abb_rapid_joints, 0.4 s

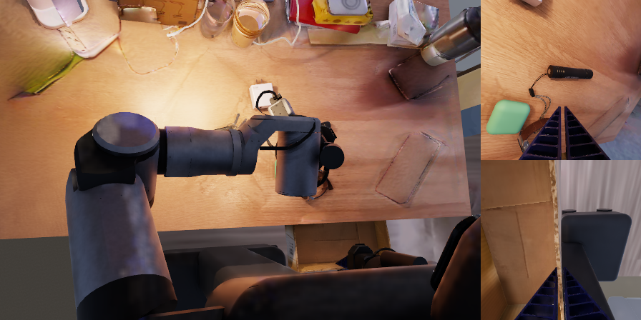R joints 41 -36 25 -118 -12 53 23, -10 -254 -75, 3 0 -100, -100 0 -3, 10. L joints -58 22 -76 -100 37 60 -34, 286 -131 64, 23 -43 -87, 44 -76 49, 7. Camera 157 211 862, 12 -22 -97, -4 -98 22
T_ROB_R: MoveAbsJ [40.9,-35.8,24.7,-117.6,-12.2,52.7,23.1], vmax, fine, tool0;
T_ROB_R: g_MoveTo 9.7;
T_ROB_L: MoveAbsJ [-58.2,22.4,-76.3,-99.9,36.6,59.6,-33.7], vmax, fine, tool0;
T_ROB_L: g_MoveTo 7.0;

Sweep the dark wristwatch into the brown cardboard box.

T_ROB_R: g_MoveTo 0.0;
T_ROB_L: MoveAbsJ [-63.1,21.9,-80.3,-100.3,38.0,58.6,-24.8], vmax, fine, tool0;
T_ROB_L: g_MoveTo 7.6;
